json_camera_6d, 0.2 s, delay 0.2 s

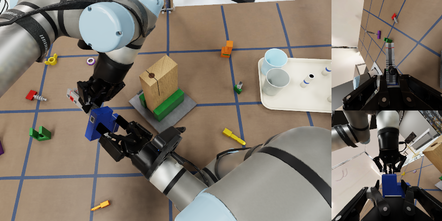R -144 30 625, -75 -61 25, 46 -22 86, 69. L -195 -9 648, -51 68 52, 59 -16 79, 27. Camera 809, -4 -41 -91
{"right": {"position": [-0.144, 0.030, 0.625], "rotation": [0.468, -0.759, -0.452, 0.465, -0.224, 0.857], "gripper": 0.069}, "left": {"position": [-0.195, -0.009, 0.648], "rotation": [-0.624, -0.714, 0.318, 0.591, -0.164, 0.790], "gripper": 0.027}}

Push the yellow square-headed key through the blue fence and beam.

{"right": {"position": [-0.092, 0.044, 0.630], "rotation": [0.531, -0.807, -0.256, 0.505, 0.059, 0.861], "gripper": 0.033}, "left": {"position": [-0.186, -0.009, 0.652], "rotation": [-0.821, -0.520, 0.237, 0.371, -0.169, 0.913], "gripper": 0.000}}
